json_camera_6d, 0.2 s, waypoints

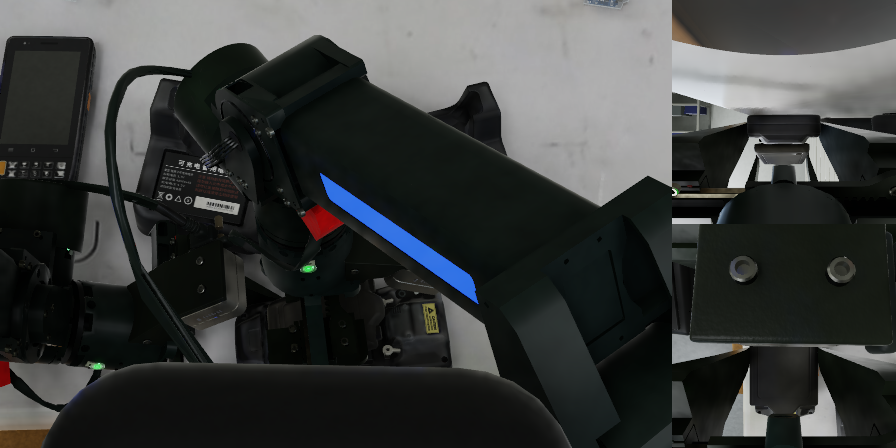R -17 64 880, 2 50 86, -11 -86 50, 55. L -47 86 915, 89 14 43, -10 -86 49, 68. Camera 849, 0 -50 -87
{"right": {"position": [-0.017, 0.064, 0.880], "rotation": [-0.993, 0.110, -0.037, -0.114, -0.858, 0.501], "gripper": 0.055}, "left": {"position": [-0.047, 0.086, 0.915], "rotation": [-0.440, 0.484, 0.756, -0.101, -0.863, 0.494], "gripper": 0.068}}

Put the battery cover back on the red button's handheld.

{"right": {"position": [-0.018, 0.066, 0.883], "rotation": [-0.994, 0.105, -0.041, -0.112, -0.858, 0.502], "gripper": 0.015}, "left": {"position": [-0.047, 0.086, 0.915], "rotation": [-0.439, 0.486, 0.756, -0.103, -0.863, 0.495], "gripper": 0.027}}
